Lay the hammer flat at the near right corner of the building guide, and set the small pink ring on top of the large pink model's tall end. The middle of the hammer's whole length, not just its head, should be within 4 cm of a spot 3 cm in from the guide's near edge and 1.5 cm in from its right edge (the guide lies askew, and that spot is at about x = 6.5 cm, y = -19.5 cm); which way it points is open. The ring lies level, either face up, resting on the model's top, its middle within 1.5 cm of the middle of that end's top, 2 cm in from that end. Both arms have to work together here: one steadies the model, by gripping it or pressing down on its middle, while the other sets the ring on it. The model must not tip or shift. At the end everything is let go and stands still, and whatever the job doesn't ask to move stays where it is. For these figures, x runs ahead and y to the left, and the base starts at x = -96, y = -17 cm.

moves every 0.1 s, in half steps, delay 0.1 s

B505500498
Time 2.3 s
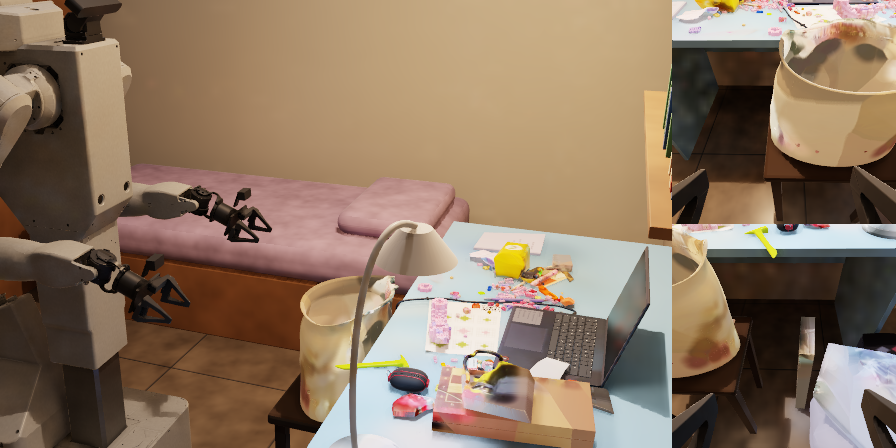C520 R409707652588540474471501404089e259690705 L448702766588537470467502406089e296691811 E500540

L505494503 B510500499
L505496503 B515500500
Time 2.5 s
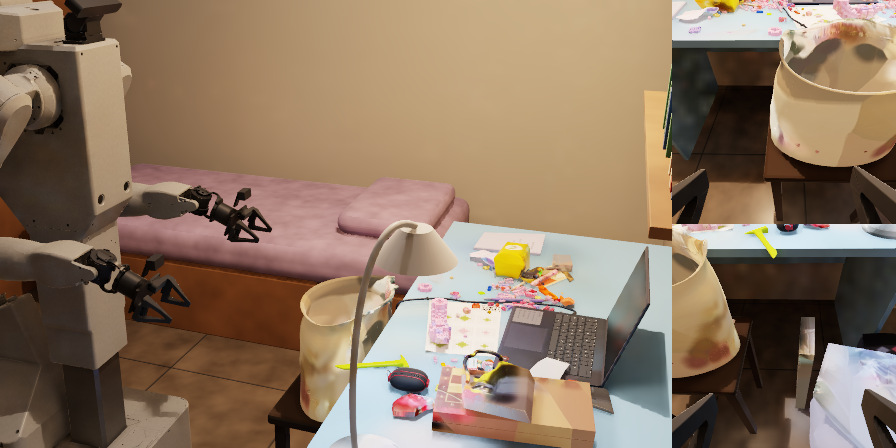C520 R409707652588540474471501404089e260690705 L448702766588537470467502406089e296691811 E500540

L504496501 B518500500
B519500500
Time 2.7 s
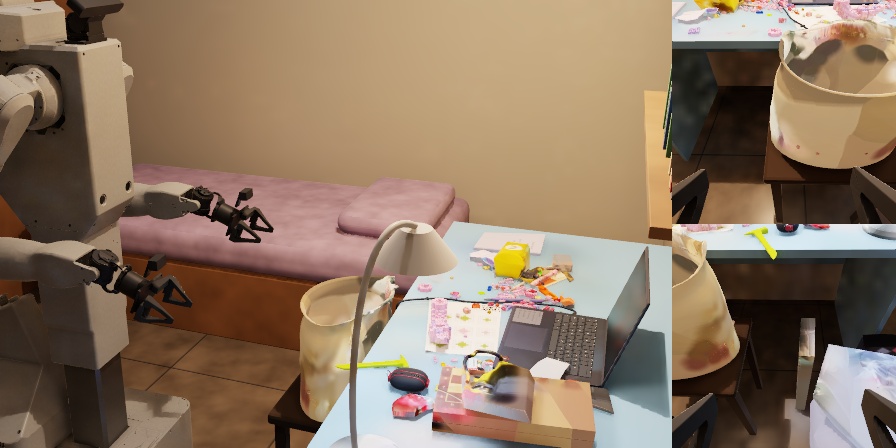C520 R411707651588540474471501404089e262690704 L451702765588537470467502406089e298691811 E500540

B519500500
B519500500
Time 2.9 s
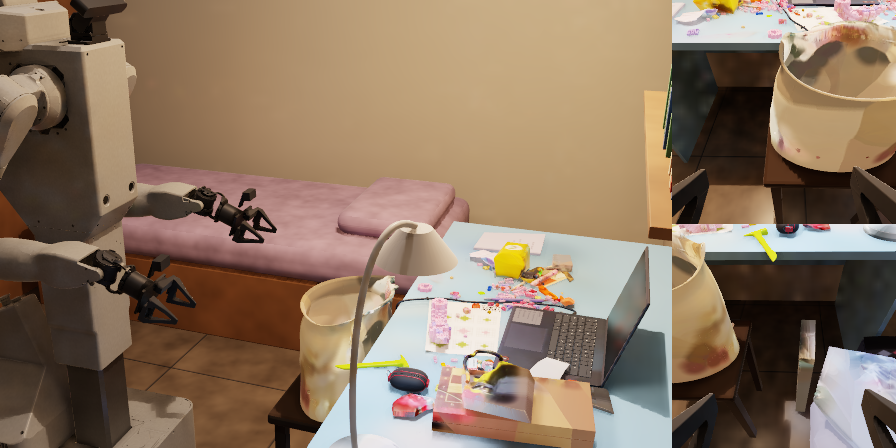C520 R413707650588540474471501404089e264690703 L453702765588537470467502406089e301691810 E500540

B520500500
B520500500
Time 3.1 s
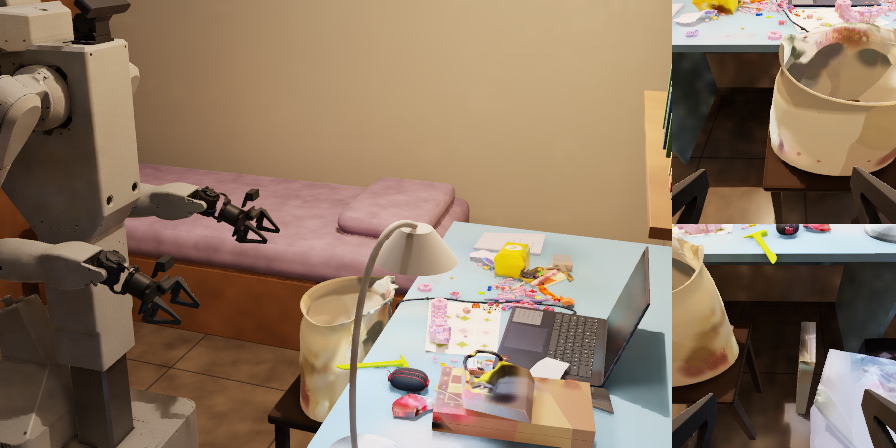C520 R416707650588540474471501404089e266690702 L455702764588537470467502406089e303691809 E500540

B520500500
B520500500
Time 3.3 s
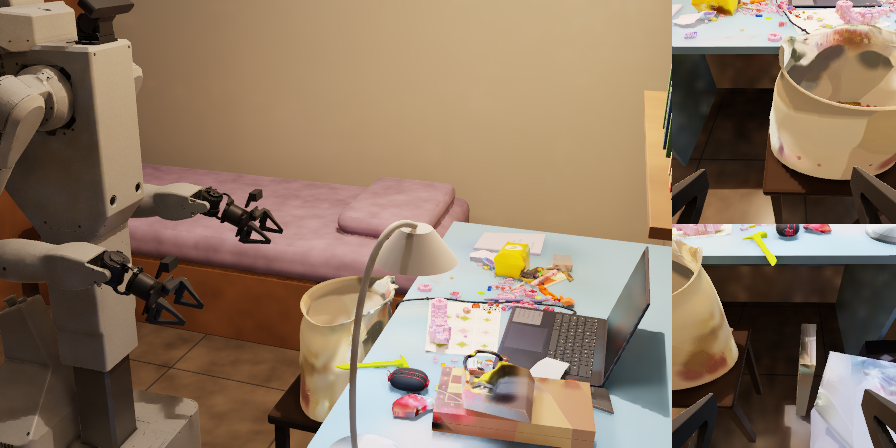C520 R418707649588540474471501404089e269690702 L458702763588537470467502406089e305691808 E500540

B520500500
B520500500
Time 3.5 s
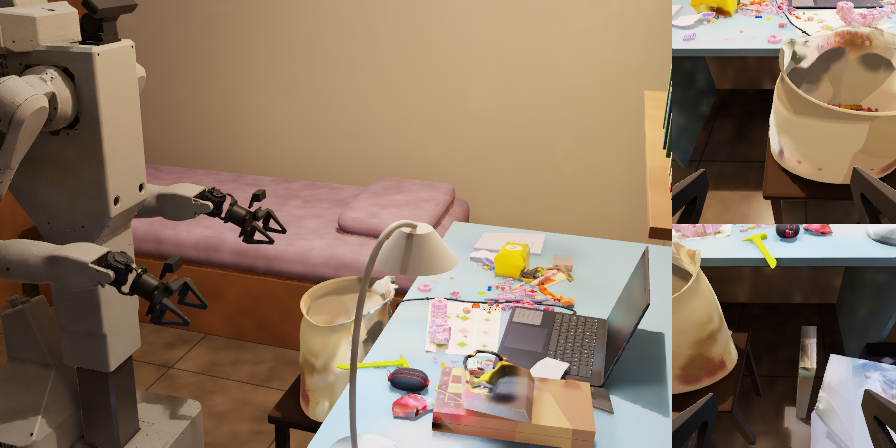C520 R421707648588540474471501404089e271690701 L460702762588537470467502406089e308691807 E500540

B520500500
B519500500
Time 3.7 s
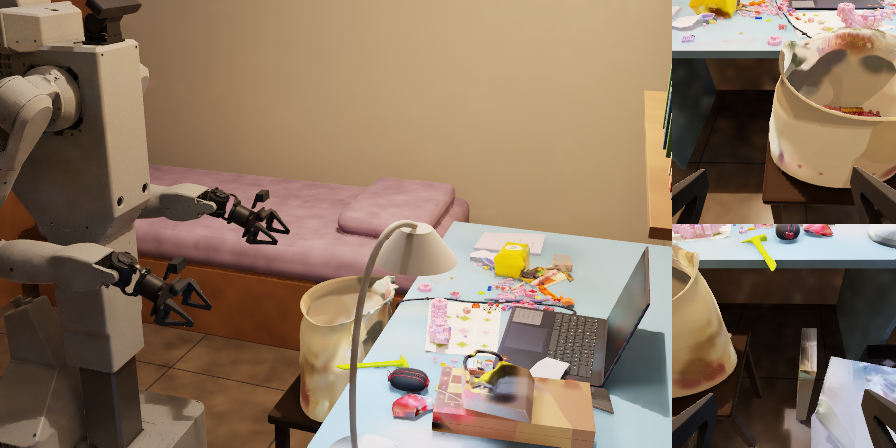C520 R423707647588540474471501404089e274690700 L463702761588537470467502406089e310691807 E500540

B519500500
B519500500
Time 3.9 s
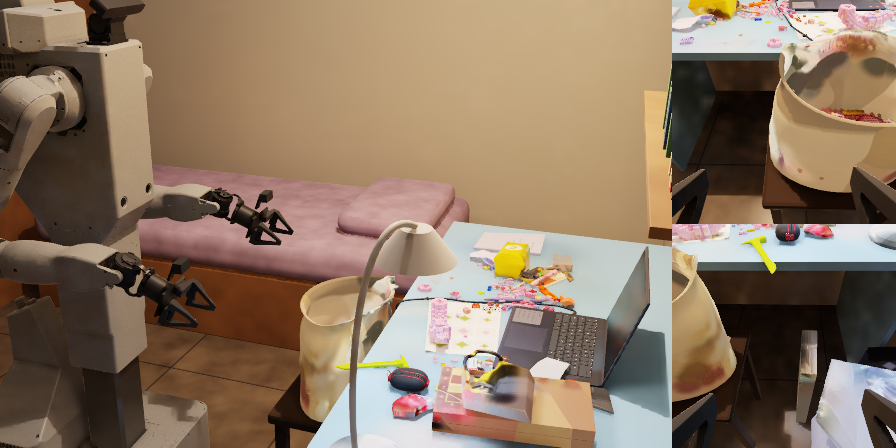C520 R426707646588540474471501404089e276690699 L465702761588537470467502406089e313691806 E500540

B519500500
B520500500
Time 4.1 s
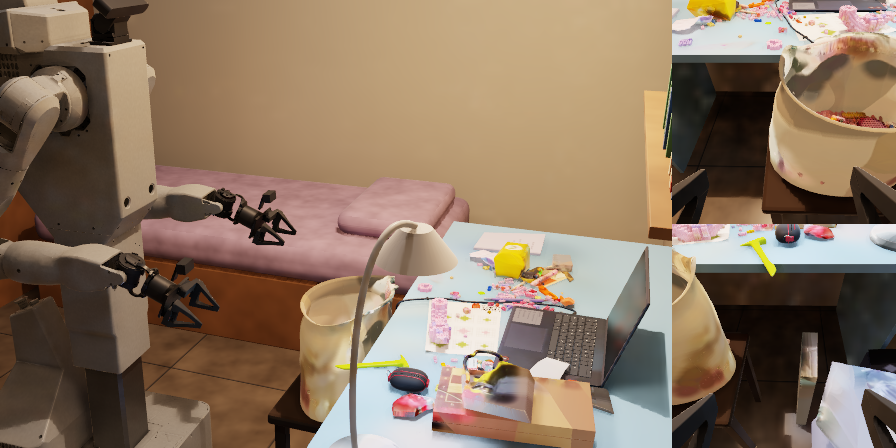C520 R428707646588540474471501404089e279690699 L467702760588537470467502406089e315691805 E500540

B520500500
B520500500
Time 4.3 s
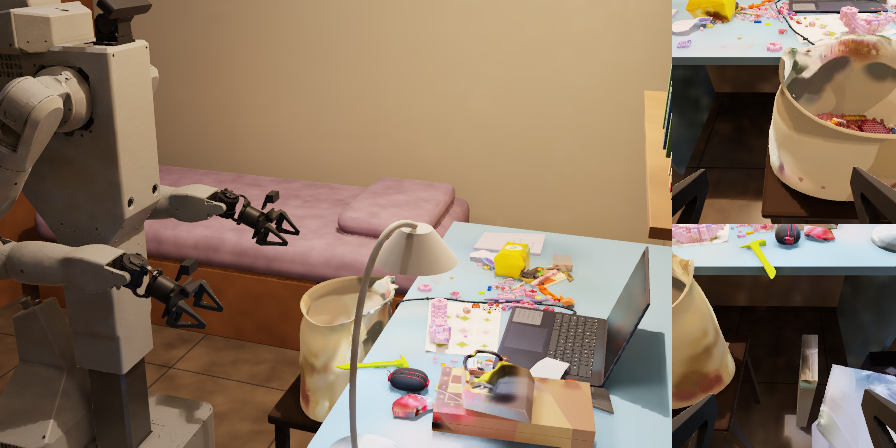C520 R430707645588540474471501404089e281690698 L470702759588537470467502406089e318691804 E500540

B520500500
B520500500
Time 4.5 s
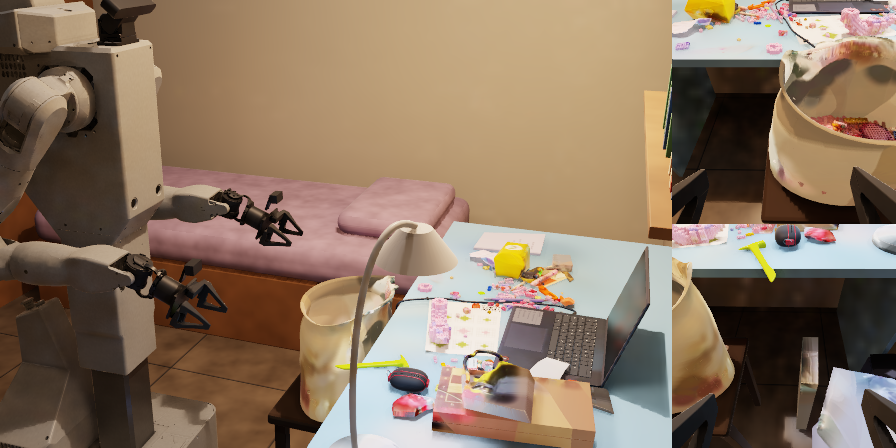C520 R433707644588540474471501404089e284690697 L472702758588537470467502406089e320691804 E500540

B520500500
B520500500
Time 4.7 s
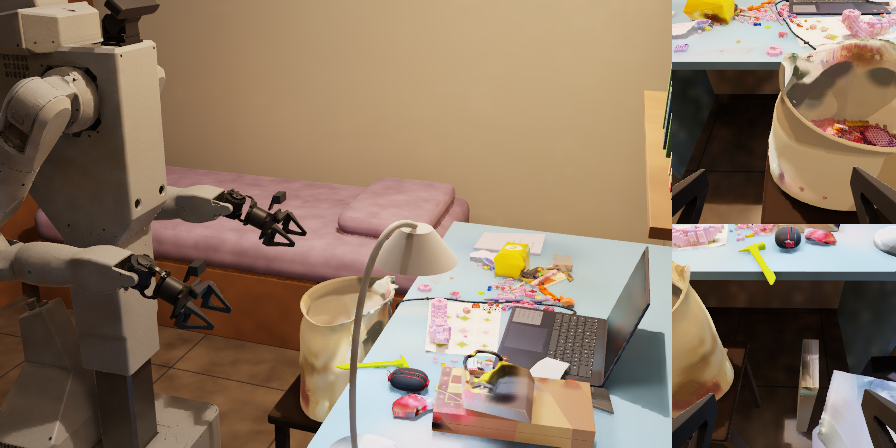C520 R435707643588540474471501404089e286690696 L475702758588537470467502406089e322691803 E500540

B519500500
B519500500
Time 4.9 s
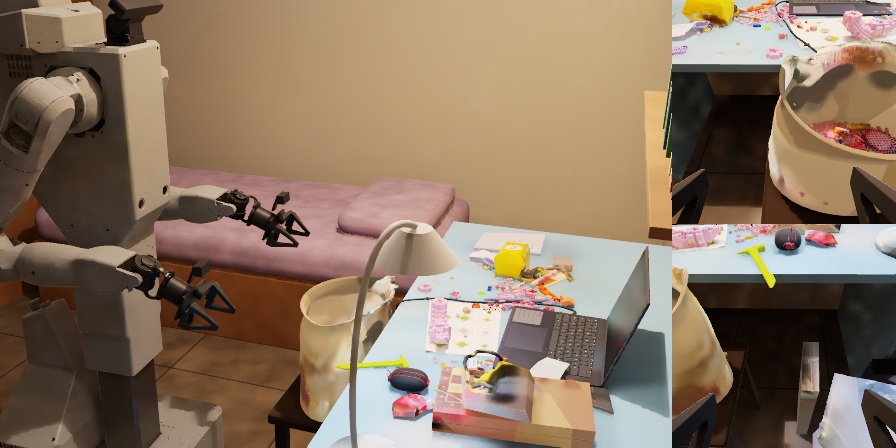C520 R438707642588540474471501404089e289690695 L478702757588537470467502406089e325691802 E500540

B519500500
B519500500
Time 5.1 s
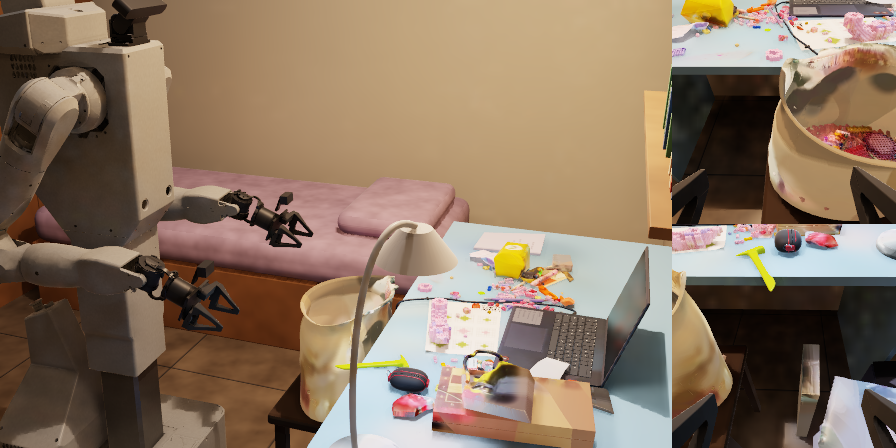C520 R440707642588540474471501404089e291690695 L480702756588537470467502406089e327691801 E500540

B520500500
B520500500
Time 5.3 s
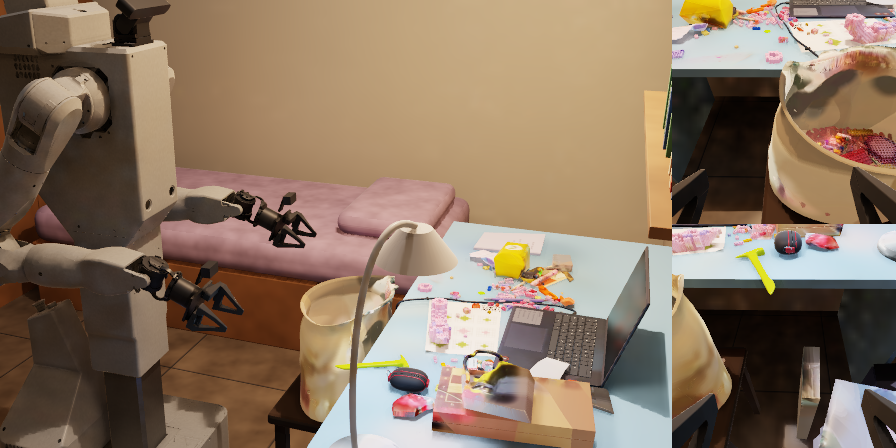C520 R442707641588540474471501404089e293690694 L482702755588537470467502406089e330691800 E500540

B520500500
B520500500
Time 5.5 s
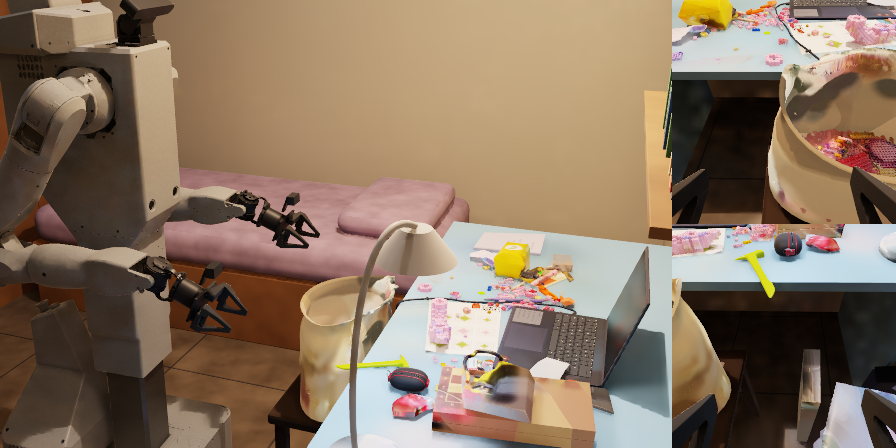C520 R445707640588540474471501404089e296690693 L484702755588537470467502406089e332691800 E500540

B520500500
B520500500
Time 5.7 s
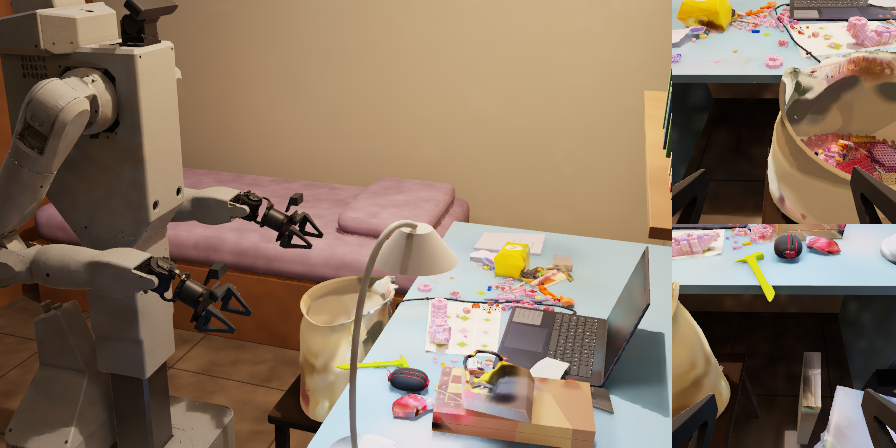C520 R447707640588540474471501404089e298690692 L487702754588537470467502406089e335691799 E500540

B520500500
B519500500
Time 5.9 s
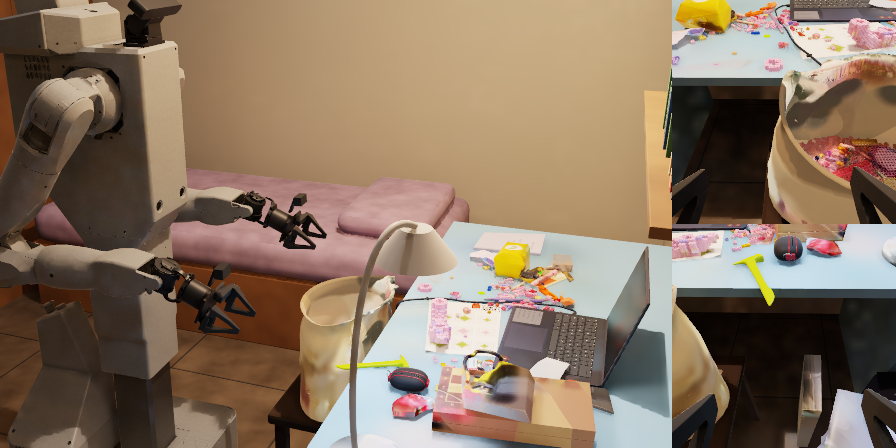C520 R450707639588540474471501404089e301690692 L489702753588537470467502406089e337691798 E500540

B519500500
B519500500
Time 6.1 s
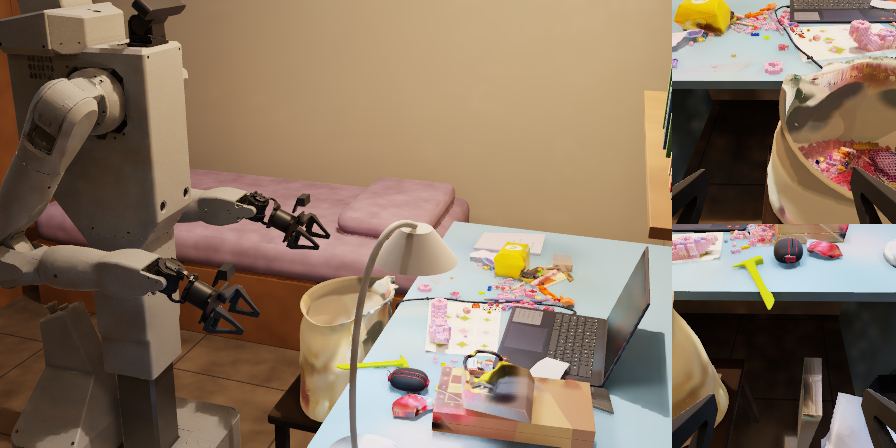C520 R452707638588540474471501404089e303690691 L492702752588537470467502406089e339691797 E500540

B519500500
B520500500
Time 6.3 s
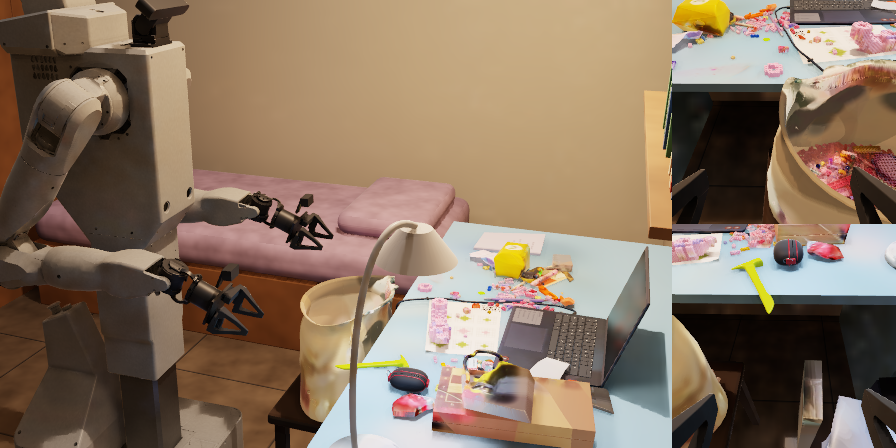C520 R455707637588540474471501404089e305690690 L494702751588537470467502406089e342691797 E500540

B520500500
B520500500
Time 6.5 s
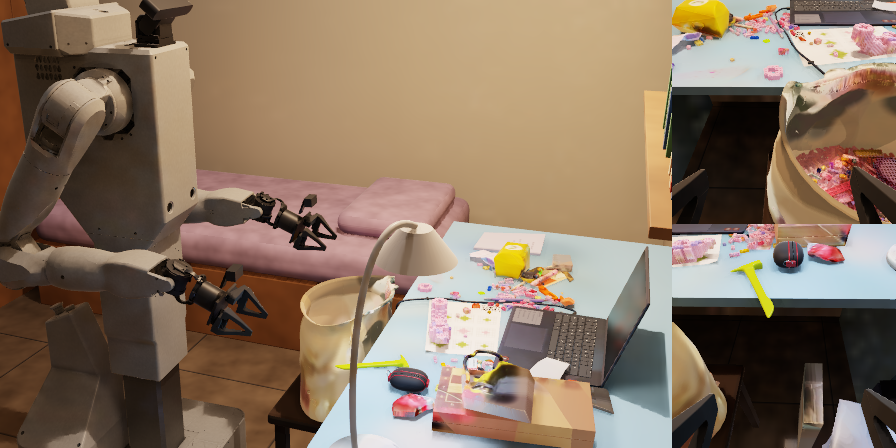C520 R457707636588540474471501404089e308690689 L497702751588537470467502406089e344691796 E500540

B520500500
B520500500
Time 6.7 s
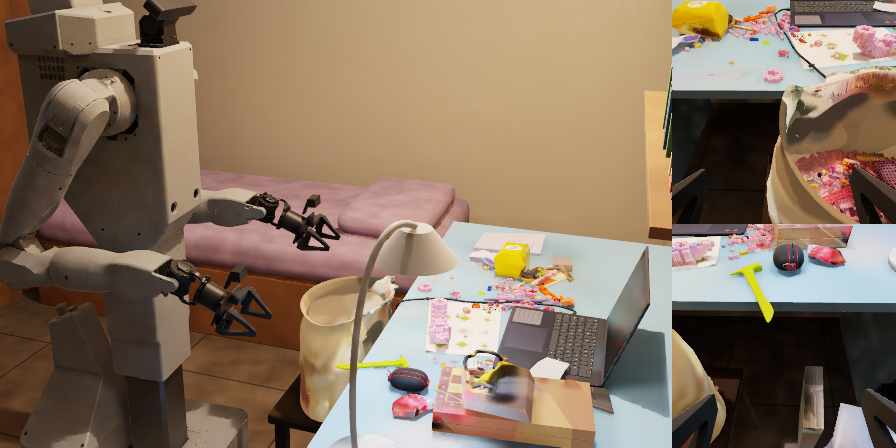C520 R460707635588540474471501404089e311690688 L500702750588537470467502406089e347691795 E500540

B520500500
B520500500
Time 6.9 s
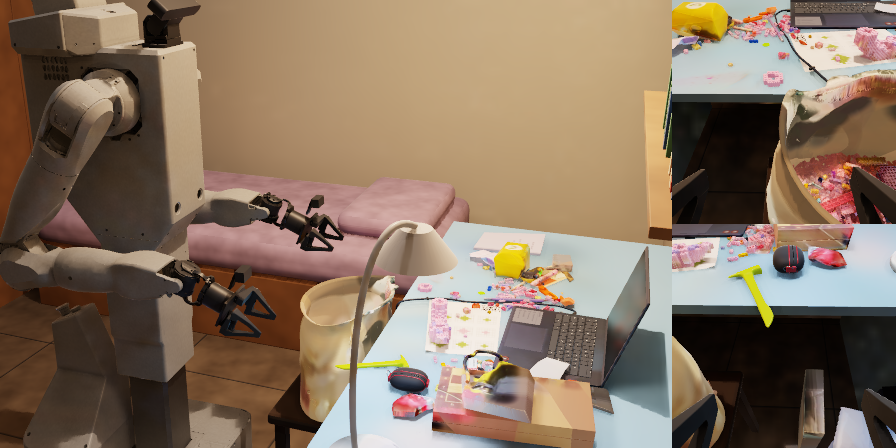C520 R462707635588540474471501404089e313690688 L501702749588537470467502406089e349691794 E500540

B519500500
B519500500
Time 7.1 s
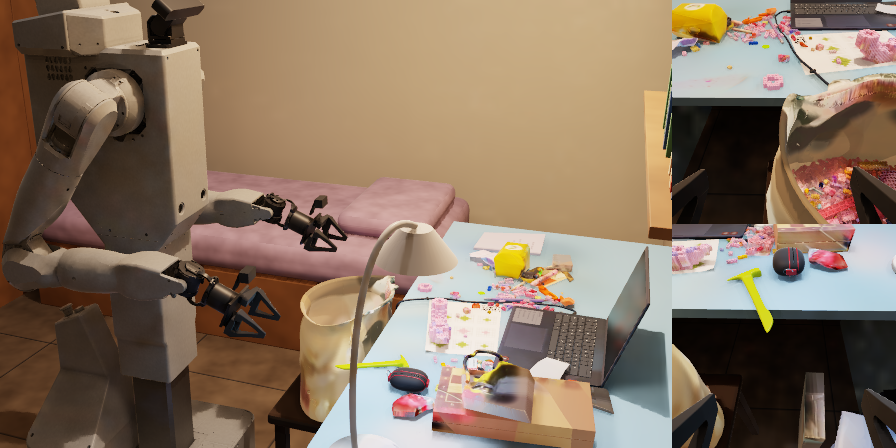C520 R464707634588540474471501404089e315690687 L504702748588537470467502406089e351691793 E500540

B519500500
B519500500
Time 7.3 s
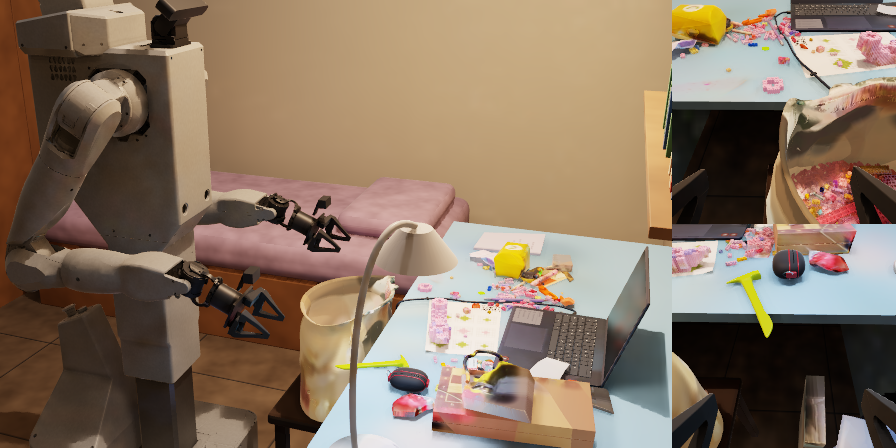C520 R467707633588540474471501404089e317690686 L506702748588537470467502406089e354691793 E500540

B520500500
B520500500
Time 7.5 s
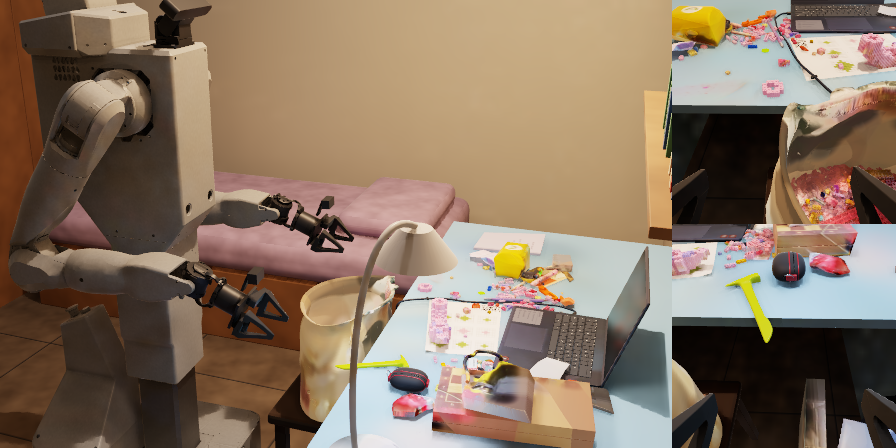C520 R469707633588540474471501404089e320690685 L509702747588537470467502406089e356691792 E500540

B520500500
B520500500
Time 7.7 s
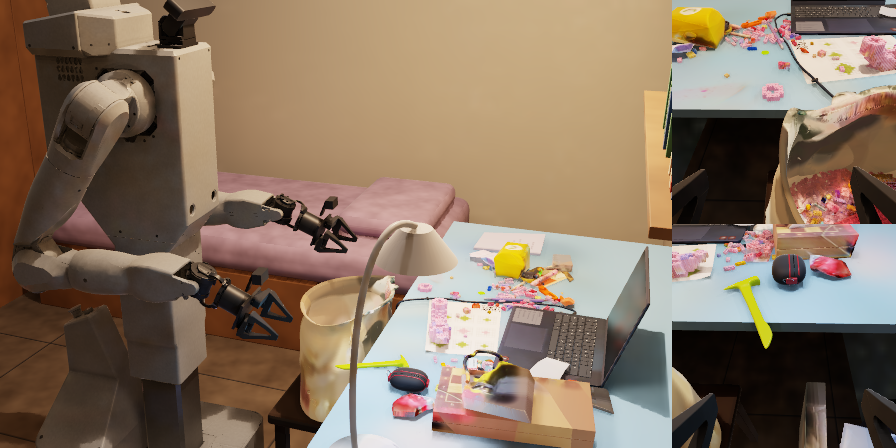C520 R472707632588540474471501404089e322690685 L511702746588537470467502406089e359691791 E500540

B520500500
B520500500
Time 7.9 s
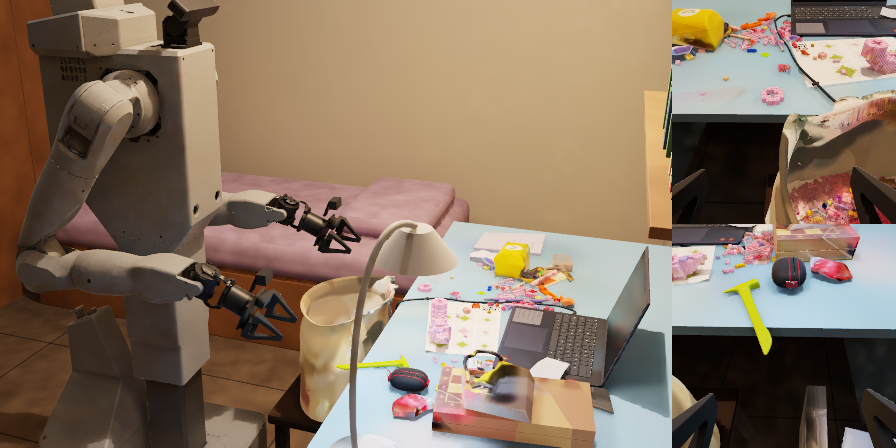C520 R474707631588540474471501404089e325690684 L514702745588537470467502406089e361691790 E500540

B520500500
B519500500
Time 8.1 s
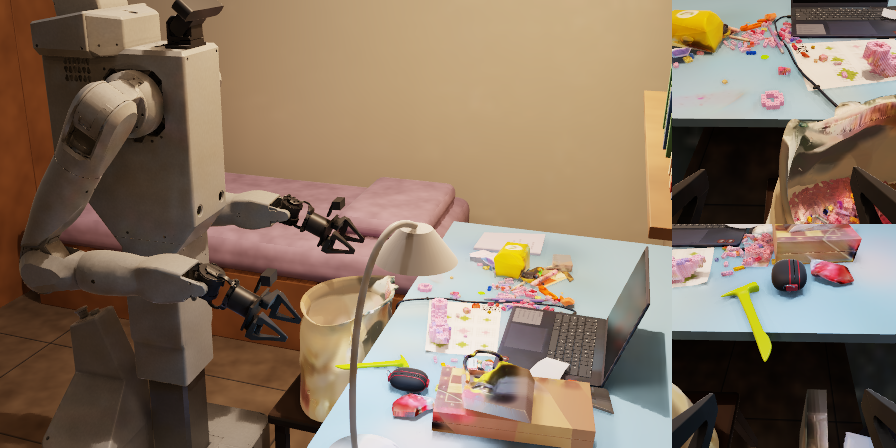C520 R476707630588540474471501404089e327690683 L516702744588537470467502406089e364691790 E500540

B519500500
B519500500
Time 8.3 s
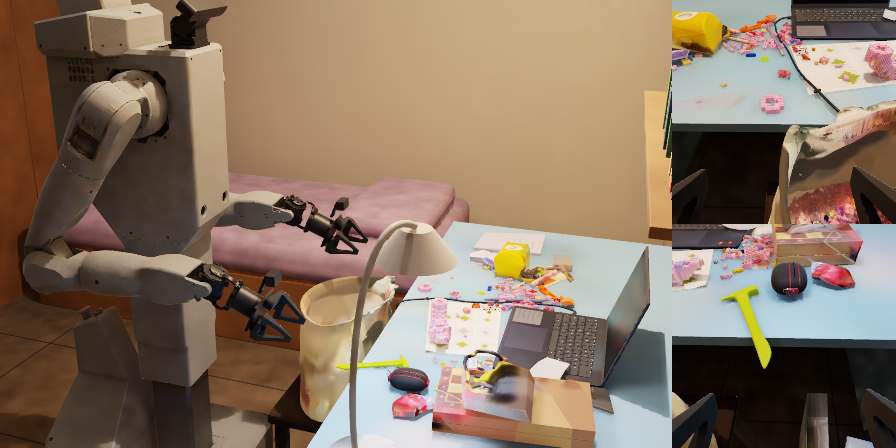C520 R479707629588540474471501404089e330690682 L518702744588537470467502406089e366691789 E500540

B520500500
B520500500
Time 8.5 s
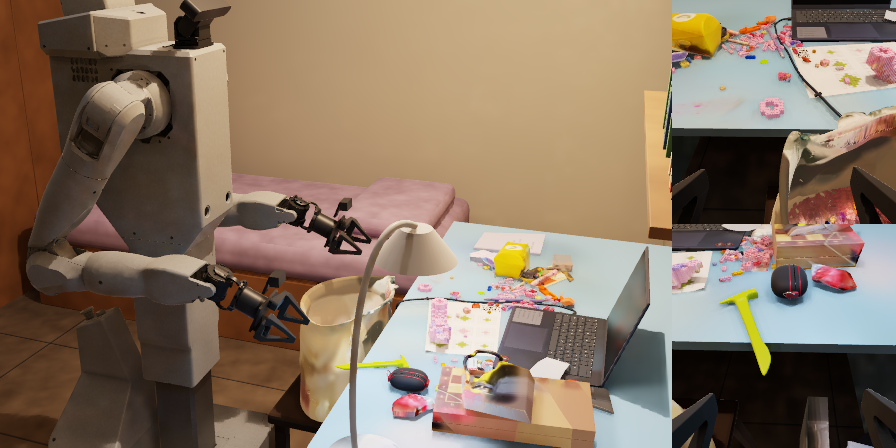C520 R481707629588540474471501404089e332690682 L521702743588537470467502406089e368691788 E500540

B520500500
B520500500
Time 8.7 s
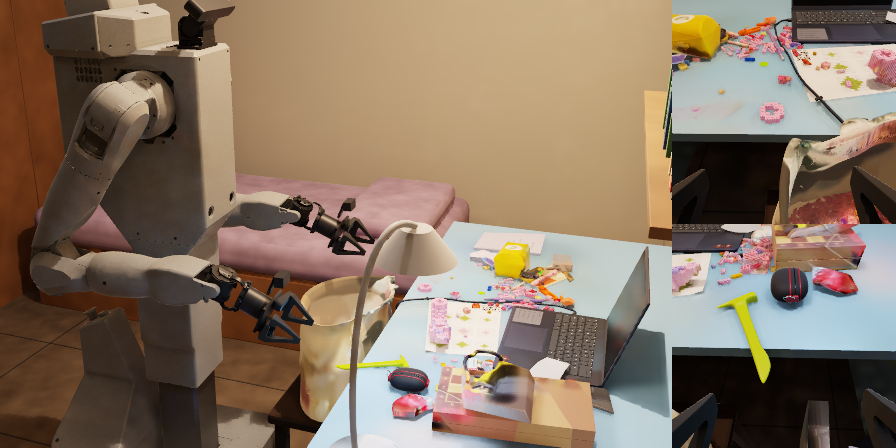C520 R484707628588540474471501404089e334690681 L523702742588537470467502406089e371691787 E500540

B519500500
B519500500
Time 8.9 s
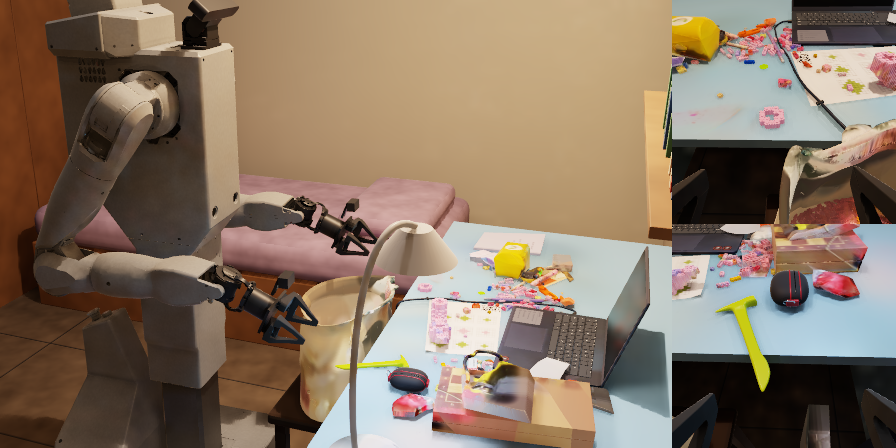C520 R486707627588540474471501404089e337690680 L526702741588537470467502406089e373691787 E500540

B519500500
B515500500
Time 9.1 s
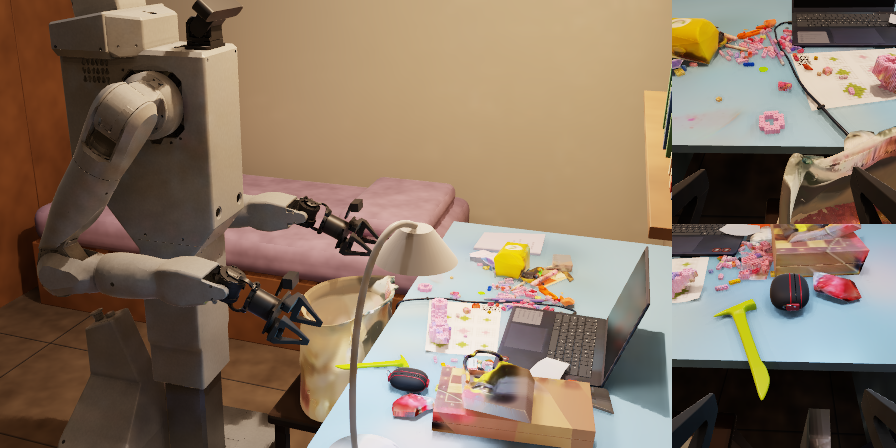C520 R488707626588540474471501404089e339690679 L528702741588537470467502406089e376691786 E500540

B510500500
B505500500
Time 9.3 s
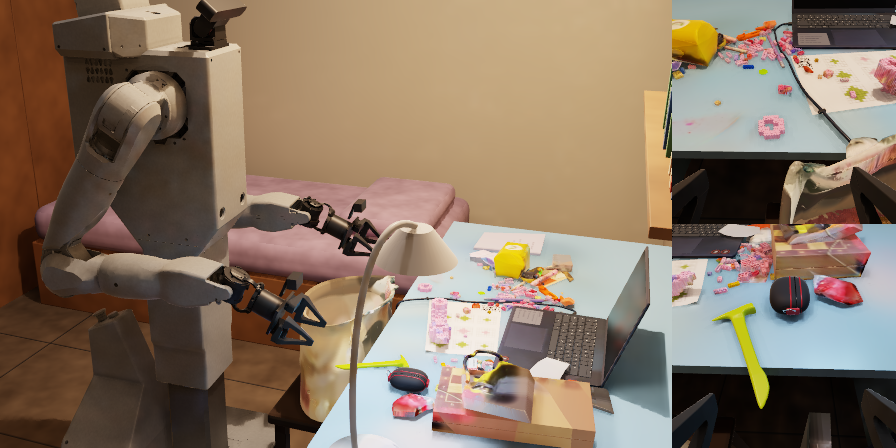C520 R490707626588540474471501404089e341690679 L530702740588537470467502406089e377691785 E500540

hold
hold
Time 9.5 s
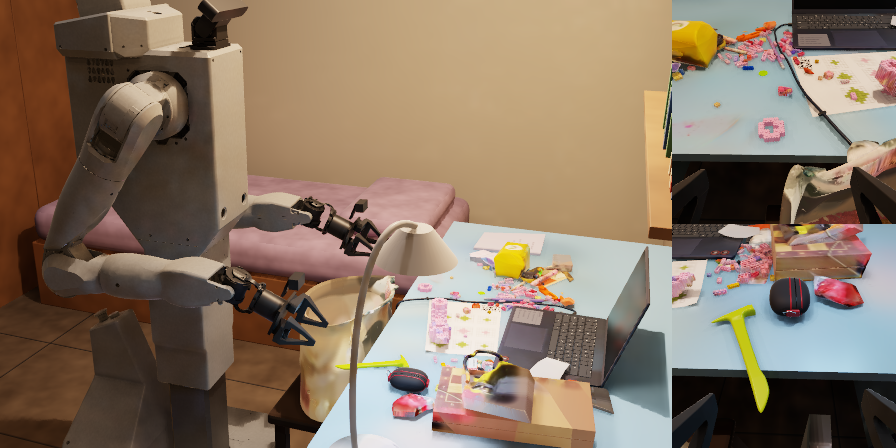C520 R491707626588540474471501404089e341690679 L530702740588537470467502406089e378691785 E500540

hold
R504498501501498502500 L506496500503508503500
R509498501500496506500 L513490500508516504500
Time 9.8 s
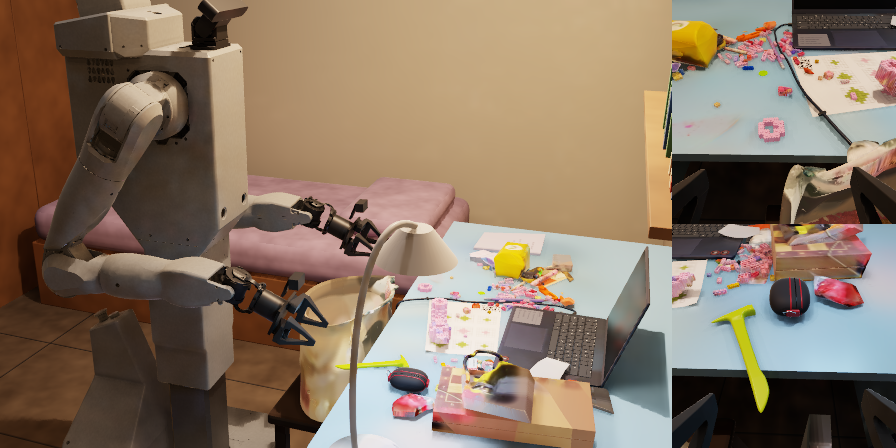C520 R490707626587541474471501404089e342690678 L530703739587538469466502406089e379691787 E500540

R516494503501494510500 L528480502512526505500
R520486504502492512500 L537474503514532506500
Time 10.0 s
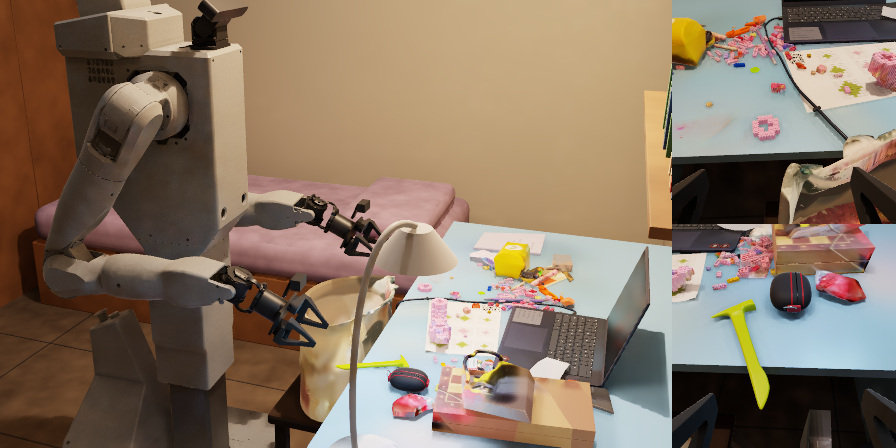C520 R491708626586545476472501404089e343691677 L532702739583542463458504410089e384692792 E500540

R527480504500490513500 L543474503516536505500
R528480504500490515500 L544478505516536505500
